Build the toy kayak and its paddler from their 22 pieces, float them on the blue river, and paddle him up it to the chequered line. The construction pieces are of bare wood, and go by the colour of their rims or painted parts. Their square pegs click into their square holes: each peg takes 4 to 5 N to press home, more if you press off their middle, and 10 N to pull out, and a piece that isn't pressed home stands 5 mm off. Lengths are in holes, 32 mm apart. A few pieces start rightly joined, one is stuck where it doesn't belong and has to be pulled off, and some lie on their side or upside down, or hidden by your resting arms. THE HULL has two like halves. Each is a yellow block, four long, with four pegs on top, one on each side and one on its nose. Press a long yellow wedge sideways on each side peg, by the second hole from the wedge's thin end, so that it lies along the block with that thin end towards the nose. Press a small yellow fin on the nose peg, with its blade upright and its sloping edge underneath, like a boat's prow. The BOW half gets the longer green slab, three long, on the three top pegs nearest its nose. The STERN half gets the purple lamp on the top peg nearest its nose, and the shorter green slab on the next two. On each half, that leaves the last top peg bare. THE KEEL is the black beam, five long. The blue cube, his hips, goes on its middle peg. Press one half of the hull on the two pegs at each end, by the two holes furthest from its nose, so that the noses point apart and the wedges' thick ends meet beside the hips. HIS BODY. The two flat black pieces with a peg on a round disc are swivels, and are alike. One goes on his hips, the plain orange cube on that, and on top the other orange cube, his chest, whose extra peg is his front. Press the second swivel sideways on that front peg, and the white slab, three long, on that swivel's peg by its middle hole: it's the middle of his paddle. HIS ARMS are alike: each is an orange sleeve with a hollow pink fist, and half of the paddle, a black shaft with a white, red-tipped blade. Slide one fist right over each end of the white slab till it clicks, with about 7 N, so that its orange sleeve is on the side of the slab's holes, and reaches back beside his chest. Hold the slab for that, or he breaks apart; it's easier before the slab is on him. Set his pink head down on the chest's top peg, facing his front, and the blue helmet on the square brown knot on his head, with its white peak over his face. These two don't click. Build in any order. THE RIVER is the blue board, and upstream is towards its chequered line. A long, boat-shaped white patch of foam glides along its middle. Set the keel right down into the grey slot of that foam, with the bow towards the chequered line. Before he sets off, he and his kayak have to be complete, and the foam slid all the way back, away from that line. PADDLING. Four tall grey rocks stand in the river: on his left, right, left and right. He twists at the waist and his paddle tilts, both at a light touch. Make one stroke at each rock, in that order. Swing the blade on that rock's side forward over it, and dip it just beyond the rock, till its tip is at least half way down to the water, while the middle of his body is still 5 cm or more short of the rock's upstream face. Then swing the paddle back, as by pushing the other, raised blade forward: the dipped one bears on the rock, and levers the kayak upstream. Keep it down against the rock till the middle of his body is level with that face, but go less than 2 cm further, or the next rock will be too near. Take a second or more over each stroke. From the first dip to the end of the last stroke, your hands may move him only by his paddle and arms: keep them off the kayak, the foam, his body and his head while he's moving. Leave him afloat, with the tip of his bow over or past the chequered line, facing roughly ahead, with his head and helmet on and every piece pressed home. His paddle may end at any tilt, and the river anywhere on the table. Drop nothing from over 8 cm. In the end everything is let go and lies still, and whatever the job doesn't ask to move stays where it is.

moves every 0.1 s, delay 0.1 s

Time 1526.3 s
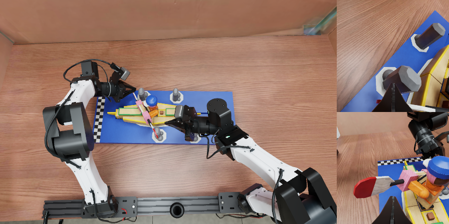C569 R498677309405528517518501598000 L467706356580554526552459426000

R500497503 L503515495495501498500
R500497502 L503515495496500498500
R500497503 L503515496496500498500
R500497502 L503515495496501498500
R500497502 L503514495495501498500
